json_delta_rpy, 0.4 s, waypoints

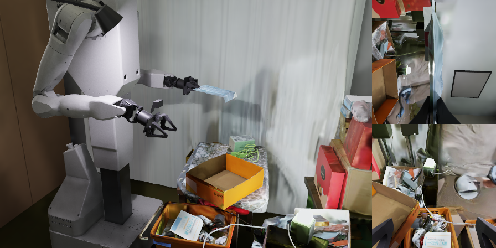R 441 -253 358, 93 -2 -36, -2 -100 2, 89. L 357 381 381, 96 -28 -7, 6 -2 100, 6. Base. Camera 966 -1468 875, -33 88 -34, 94 35 0

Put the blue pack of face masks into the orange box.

{"right": {"position": {"x": 0.0, "y": 0.0, "z": -0.2}, "rotation": {"roll": 0.0, "pitch": 0.1, "yaw": 0.0}}, "left": {"position": {"x": -17.5, "y": 9.9, "z": -0.2}, "rotation": {"roll": 0.1, "pitch": 0.0, "yaw": -0.1}, "grip": 0.01}, "base": {"forward": 17.8, "left": -9.4, "turn_left": 0.0}}
